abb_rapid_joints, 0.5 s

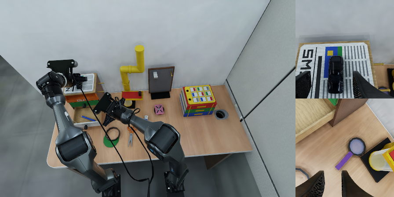R joints 43 101 -74 -16 41 2, 331 134 129, 45 22 -87, 75 -61 24, 23. L joints 24 97 -98 -19 59 30, 436 298 295, 68 0 -73, 0 -100 0, 53. Camera -118 -34 916, 55 -2 -83, -7 -100 -2
T_ROB_R: MoveAbsJ [43.1,101.5,-74.1,-15.7,40.7,2.1], vmax, fine, tool0;
T_ROB_R: g_MoveTo 22.9;
T_ROB_L: MoveAbsJ [24.2,96.6,-98.5,-19.3,58.6,29.7], vmax, fine, tool0;
T_ROB_L: g_MoveTo 53.1;

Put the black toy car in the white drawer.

T_ROB_R: g_MoveTo 23.1;
T_ROB_L: MoveAbsJ [22.8,98.6,-91.9,-19.3,50.9,30.3], vmax, fine, tool0;
T_ROB_L: g_MoveTo 54.0;
